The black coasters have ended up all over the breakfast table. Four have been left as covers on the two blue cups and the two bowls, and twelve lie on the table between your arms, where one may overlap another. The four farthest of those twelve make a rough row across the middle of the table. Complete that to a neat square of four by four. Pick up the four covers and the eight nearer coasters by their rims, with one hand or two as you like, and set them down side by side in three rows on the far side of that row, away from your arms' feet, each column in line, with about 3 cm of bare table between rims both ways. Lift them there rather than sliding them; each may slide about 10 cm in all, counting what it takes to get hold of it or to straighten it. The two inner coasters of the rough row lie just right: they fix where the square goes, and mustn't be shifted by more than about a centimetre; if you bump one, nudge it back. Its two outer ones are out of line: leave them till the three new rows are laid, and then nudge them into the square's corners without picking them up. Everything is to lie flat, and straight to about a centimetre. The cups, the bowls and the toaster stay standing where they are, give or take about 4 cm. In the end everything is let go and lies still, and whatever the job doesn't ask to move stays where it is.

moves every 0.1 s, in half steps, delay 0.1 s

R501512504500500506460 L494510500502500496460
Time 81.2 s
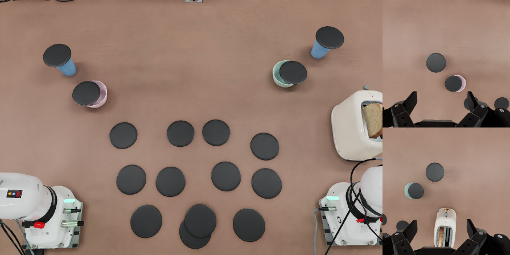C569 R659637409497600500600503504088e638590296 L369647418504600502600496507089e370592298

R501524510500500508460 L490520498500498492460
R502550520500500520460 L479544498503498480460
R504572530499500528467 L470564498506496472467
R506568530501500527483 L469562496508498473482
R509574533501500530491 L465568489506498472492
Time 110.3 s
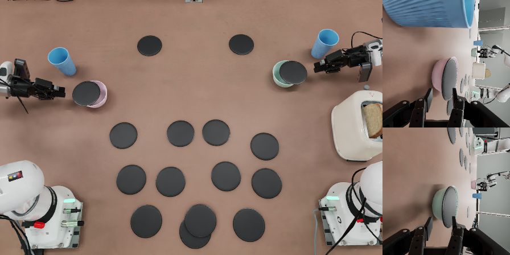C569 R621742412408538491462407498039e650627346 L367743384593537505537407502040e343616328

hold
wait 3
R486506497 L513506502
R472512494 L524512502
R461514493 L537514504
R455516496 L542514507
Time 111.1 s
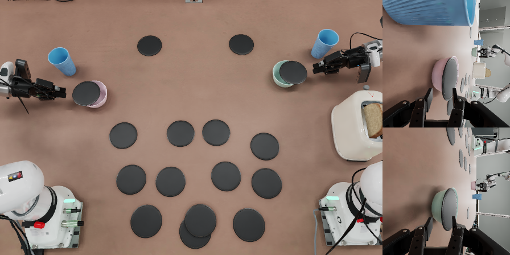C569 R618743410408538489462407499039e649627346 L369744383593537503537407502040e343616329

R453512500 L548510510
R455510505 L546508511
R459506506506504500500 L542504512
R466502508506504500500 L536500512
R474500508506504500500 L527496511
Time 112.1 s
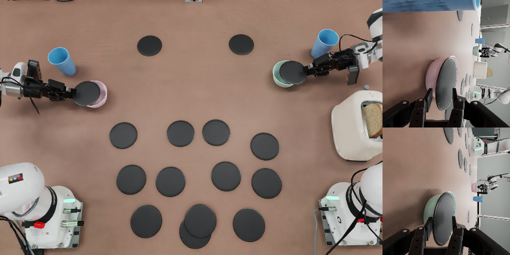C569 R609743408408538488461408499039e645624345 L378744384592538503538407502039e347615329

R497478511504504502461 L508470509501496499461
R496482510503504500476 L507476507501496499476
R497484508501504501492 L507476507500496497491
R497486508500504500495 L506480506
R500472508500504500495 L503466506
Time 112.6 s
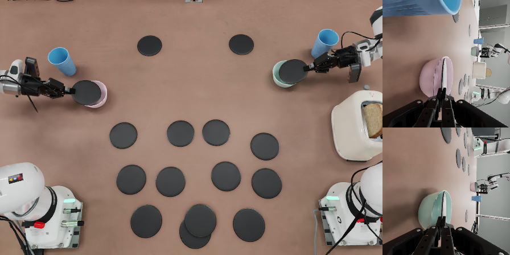C569 R609739409408539489462408497005e645622343 L378741384592538504538408501004e348612326

R501458507500504500495 L501450507
R504442507 L500432506
R506432506 L498420504
R506446503 L499434499
R504466499 L500454494
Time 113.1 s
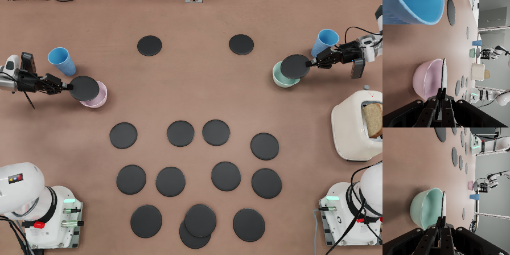C569 R609731411408539491462408497005e644618340 L378733386592539506539408501004e349608323

R504486496 L499474490
R503498494 L500486489
R503504494 L500490492
R504502496 L499488493
R504502499 L496490496
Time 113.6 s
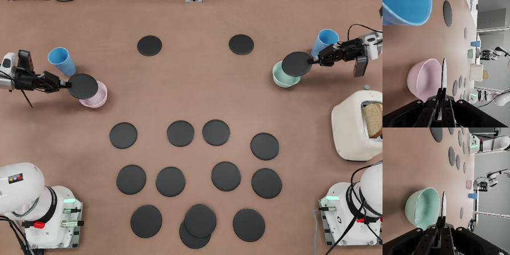C569 R609729410408538492462408498005e644616338 L378731385592538505538408502004e350606320

R504500499 L496492498
R504500499 L494494503
R504500502 L496494504
R503500503 L497496506
R503500503 L498498504
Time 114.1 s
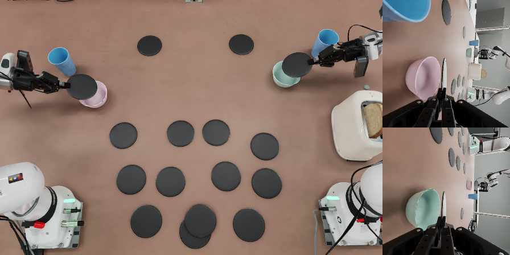C569 R609729410408539491461408498005e644616338 L378730384593537505537407502004e350606320

R501500504
R501500504
R501500504
hold
hold
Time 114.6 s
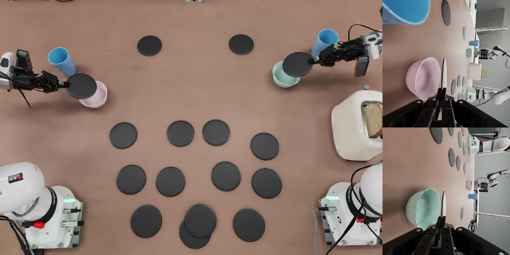C569 R610729410408539491461408498005e644616338 L378729385593537505537407502004e350606320

R499504501
R499504501
R499504501
R499504501
R499504501
R490496504500498500495 L510496504
R483490505500494500495 L518488510500500503496
R460472510502488496495 L543472522500502506496
R440458515500482492495 L563456534500502508496
R422454519502478490495 L577452543500502511496
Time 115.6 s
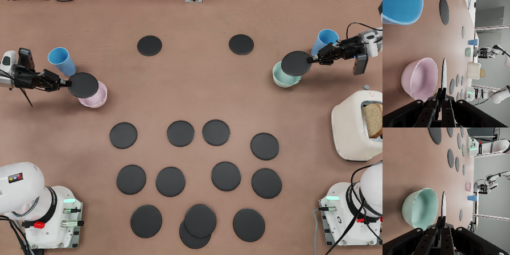C569 R606726411409539487461408496005e643616338 L382727386593537503537407502004e351605319

R413454519502476487495 L585456549501500513496
R413458516503476486495 L586464550501498513496
R415468515505478487495 L589478550503496511496
R415478518505480487495 L589488550503494511496
R415486518505480487495 L589496550501494510496
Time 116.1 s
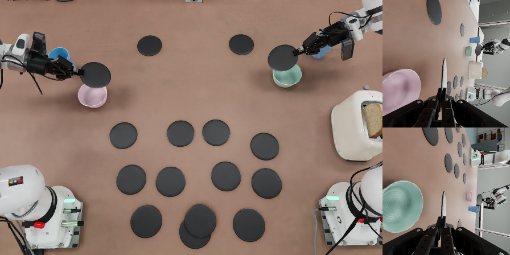C569 R590720414415544473457410489005e636616339 L397719394590543499543410501004e358601316

R415498521505480487495 L591500552501496510496
R414510526505480487495 L591502555501496510496
R413520530505478487495 L589502559501496510496
R437522527503486492495 L565504548503494506496
R440534527503484492495 L565508548501494504496
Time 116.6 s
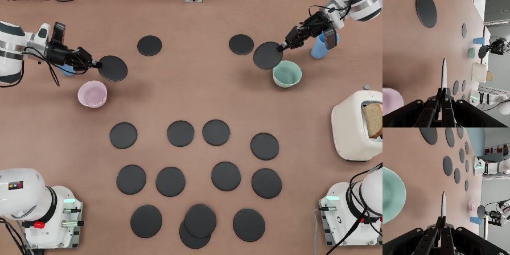C569 R574718417422550463453413482005e630619342 L413718400587549498549413501004e364601317

R440540527503484492495 L568516551501494504496
R433544528503480489495 L579522557500496506496
R431556527503480489495 L589534562498496507496
R434566524502480490495 L593546563498498507496
R442570520503482492495 L589554562500498506496
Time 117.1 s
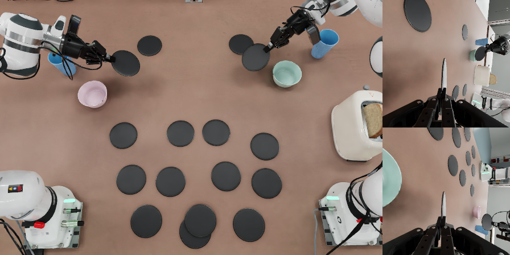C569 R563727420430555455450417476005e624629348 L427720407585553496553415501004e369603321

R457570516502484493495 L581568559500496506496
R470564515502488496495 L569576553500496506496
R478554512502490496495 L558576547500496506496
R484536510501492499495 L544562541
R487524507501494499495 L533556535
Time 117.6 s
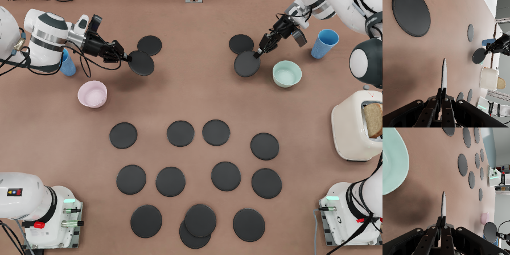C569 R559738421434557451450418472005e621639352 L437730413582556495556417500004e373609328

R489516505 L525550529
R487512504 L521548525500494500496
R489510503 L521546522
R489510500 L521542522
R489508500 L519538520
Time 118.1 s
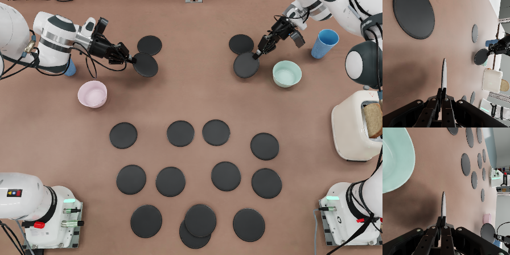C569 R559740422435557450450418472005e621642353 L439734414582557494557418501004e373612332

R489506500 L518538519504496502496
R489504500 L515538516504496502496
R489504500 L514538514504496502496
R489504500 L512534513
R489504500 L512530513
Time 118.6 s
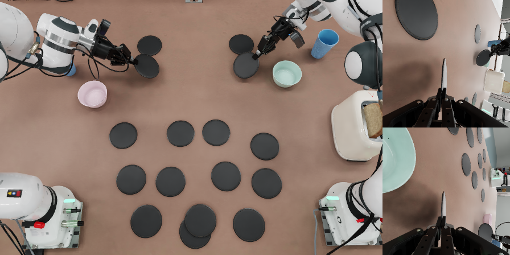C569 R558740422435557450450418472005e620642353 L440738415582557494557418502004e374614334

R492504500 L512526513504496499496
R497502500 L512522513504496499496
L511520512
R504500502 L507514507
R504500502 L500508506
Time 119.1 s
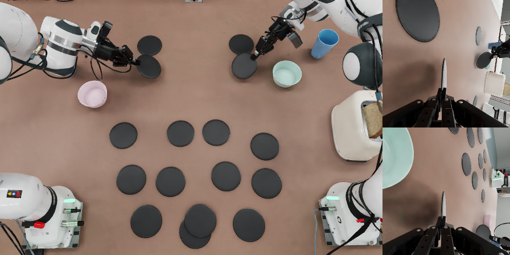C569 R557741422435557450450418471005e620643353 L442741416582557496557418502004e375616335

R504500502 L496500504
R504500502 L493496501
L496496498
L499496496
L500496494
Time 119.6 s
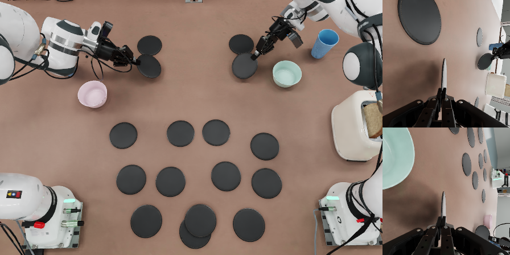C569 R557741422435558450450419471005e620643353 L441741417582557497557418502004e375617336

L502496493
L500496494
L500496494
L499496496
L499496496
R500512500 L499508493
R500524500 L499520490
R500528500 L499526490
R499532501 L500530492
R498528504 L500528497
R497522506 L500526500
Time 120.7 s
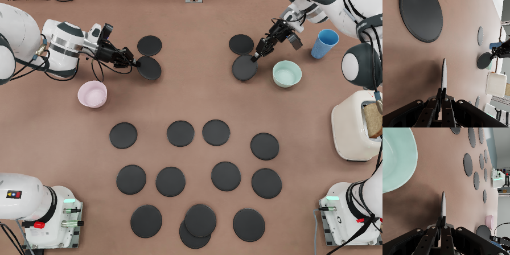C569 R558744421436557449449418472005e620644354 L441743416582557497557418502004e375617336

R497516506 L501522501
R497512506 L501518504
R497512506 L501514504
R497512506 L501512507
R497510506504498502517 L501512507501500501518
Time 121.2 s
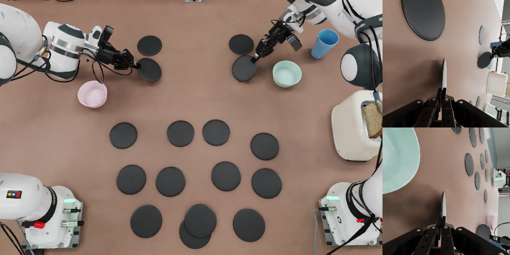C569 R558745421436557449449418472005e620645354 L441745415582557496557418502004e375618337

R497508506503498500517 L501510507501500501518
R505514511503500500517 L491516505501500501518
R512516513500500500507 L481518507501498501507
R521516516 L473522506
R528516518 L469524508
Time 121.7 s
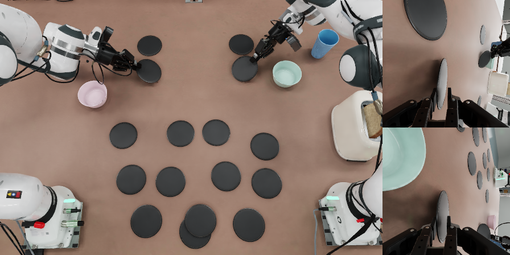C569 R558748423435558450449419471022e620648355 L439747415582557497557418501022e375619337

R532514516 L467522506
R532512514 L467522506
R531512512 L466520505
R531510512 L466520505
R532500514 L463508505
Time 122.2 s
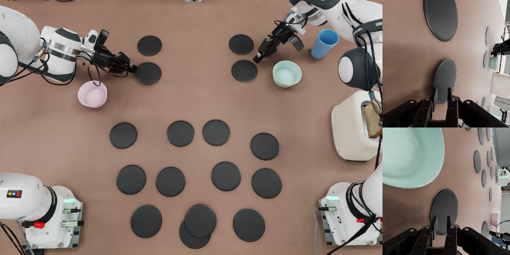C569 R564752427435558451449419471022e623653357 L433751415581558498558419502022e373620338

R535490514 L462496503
R536462515 L459466500
R538438516 L458442496
R529444511 L472444485501508499520
R520458503 L488454473501512501520
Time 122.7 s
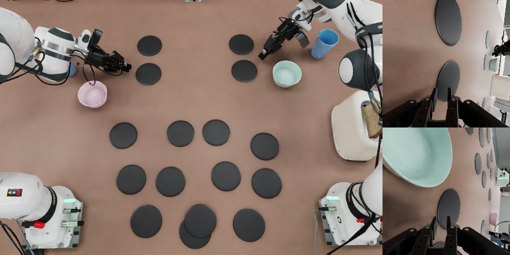C569 R569748431435558451451418469022e625656357 L427749418582557500557418501023e372620338

R509474495 L513470447507522504519
R503482489494498497500 L530484424511530506508
R502484487494500497500 L548490408517538509500
R502484490494500497500 L555490398520540512500
R500486492 L542490413517534512500
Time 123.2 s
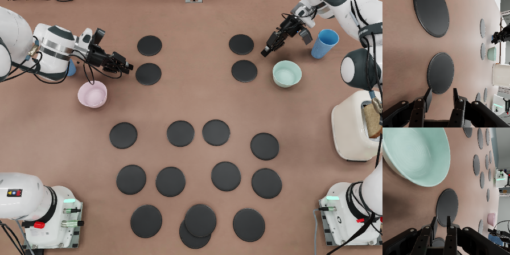C569 R570746431435557450451418470022e626656357 L434747409581558492557419486042e373616335

R502486493 L539490413521534513500
R502488496 L538490412522536515500
R500492497 L529490423520532512500
R497494489501496499514 L533492419521534513500
R495496480504494499514 L535492415522536515500
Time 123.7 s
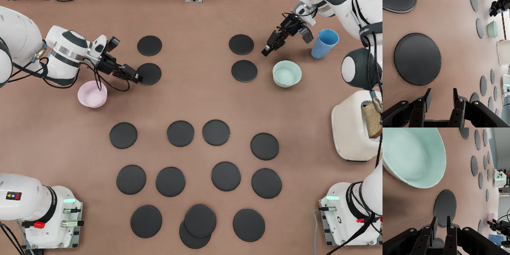C569 R571744430436558450450419471022e626654357 L444746397576563484555424465042e378612331

R495498477506494500514 L527492424520530512500
R491492459511486500500 L532492420521532513500
R489488442517480500500 L535492417524536513500
R490490443518480502500 L526492426521532513500
R486486430521476502500 L529490426521532513500
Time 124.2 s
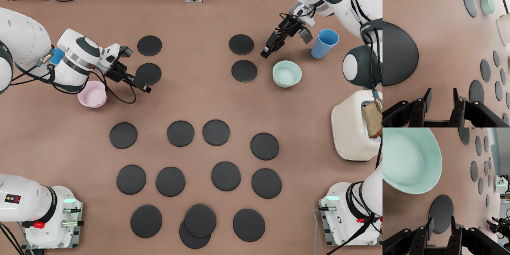C569 R568742424440560447452420464036e623647355 L453747385570568479549432446042e383609327

R488484418524472502500 L529490423524534513500
R489486419524474502500 L524490430522532512500
R488484409527472502500 L529490426522534512500
R488484404528470501500 L530490424524536513500
R492488411527472502500 L526490431522532512500
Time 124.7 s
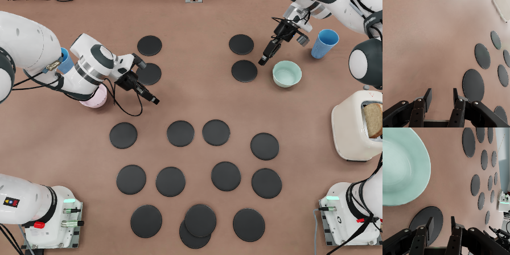C569 R564739411450567445459425447036e618632348 L462747374563574475540442429042e387606322

R491492406527470502500 L529490429524532513500
R491496404528468504500 L529492426525534512500
R492500414527472502500 L524490433522532512500
R491502409527470502500 L527490430525534512500
R490502408527470502500 L529490431525536512500
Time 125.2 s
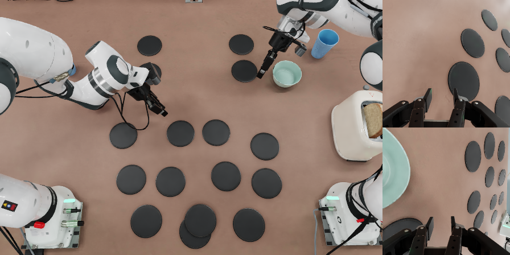C569 R561737395460574446470434431036e614618337 L470748362554580474528453416042e392604317

R491502415525470503500 L526490437524532510500
R488502412525470503500 L529488434524534510500
R485500409528468504500 L530488433527536511500
R488500418525470503500 L526488440525532509500
R487500413528468504500 L528488437525532509500
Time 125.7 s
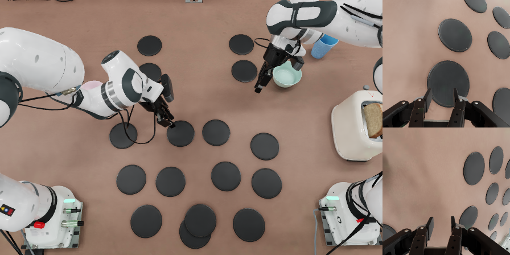C569 R557738379470581450484444419036e612608326 L479748350546585474512465407042e397602312

R487498411528468504500 L530488436527534511500
R489498419525470503500 L527488441525532509500
R488498415525468503500 L531488440525532509500
R489496413528468504500 L534486437525532509500
R491498423525470503500 L530486444522528509500
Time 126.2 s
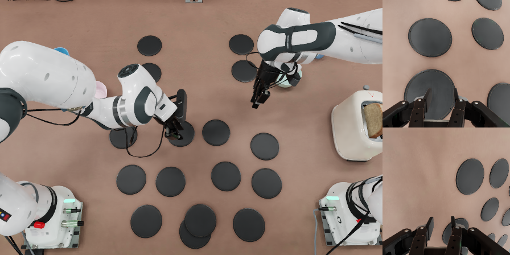C569 R553738363479587456500455411036e612600314 L487749339537590477492479403042e402602307

R489496419525468503500 L534484440524528510500
R488496415528466504500 L537486440525528509500
R489496425525470503500 L532486447524524508500
R488498420525468503500 L535486444524526508500
R488498418528466504500 L535488444525528509500
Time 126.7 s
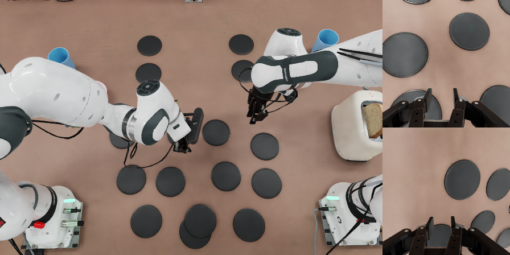C569 R550739348486593465517467407036e613595303 L496749327530594482474490404042e407602302

R490500429525470503500 L532488450524524508500
R489506425525468503500 L539486449525526506500
R488512423525466503500 L547486447525528506500
R489512433525470503500 L545486454522524506500
R486518430525470503500 L551486452523526503500
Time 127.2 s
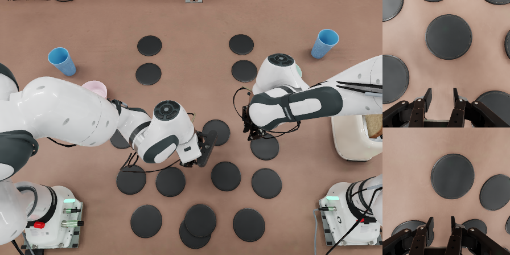C569 R546742332492597476535480409036e614592295 L503749315522597491456501410042e412602294

R486522428525468503500 L552488448524528505500
R487522435524472502500 L549492453521524505500
R486526433524474502500 L554496446522526506500
R485530437524474502500 L557500443524528508500
R487528449520480503500 L549504453521524508500
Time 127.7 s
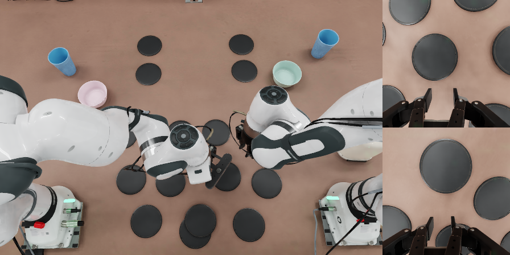C569 R544748318496599490554494416036e612592290 L512748303518598501437512423042e417603286

R488530462514484503500 L548508457518522508500
R489532474510488502500 L543510467517520506500
R488534484510492502500 L537512475517518506500
R486532488507494502500 L532510481514514506500
R487532493 L526512486513510505500
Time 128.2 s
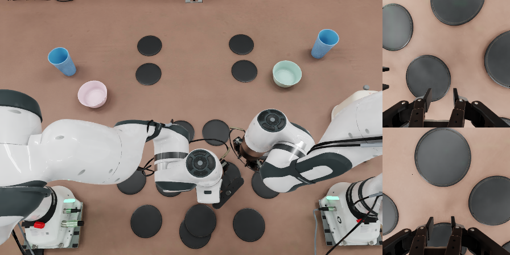C569 R543751313496600496561499421036e610592289 L518749295516598506427516433042e422606281

R490528498 L521514491511508503500
R493524504 L518514496511506503500
R491522505 L514516498510504504500
R491520505 L513512499508504503500
R490516504 L511514500507502502500
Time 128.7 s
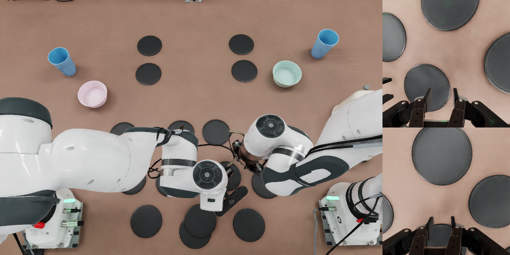C569 R543753312496600496562500421036e608593290 L521752293515598509423518439042e425608279

R490514504 L510514504507500502500
R490512504 L508512506507498502500
R490512504 L508508506
R490512504 L508502506
R491512503 L507500504
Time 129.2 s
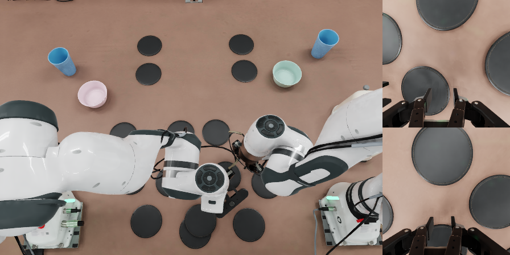C569 R543754312495600497561500421036e607594291 L521754293514598511422518440042e426609278

R493510504 L507498504
R494506503 L506498503
R494502503
R494498503
R497496500
